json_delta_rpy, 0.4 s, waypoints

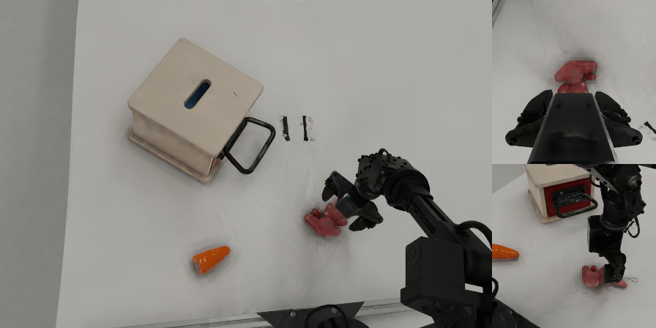R 226 -58 55, 0 1 -100, 78 63 0, 55. Camera -2 249 766, 38 -20 -90, -8 -98 18

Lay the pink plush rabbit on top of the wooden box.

{"arm": {"position": {"x": -1.3, "y": 0.1, "z": -31.8}, "rotation": {"roll": -0.4, "pitch": 0.1, "yaw": -0.6}, "grip": 0.99}}
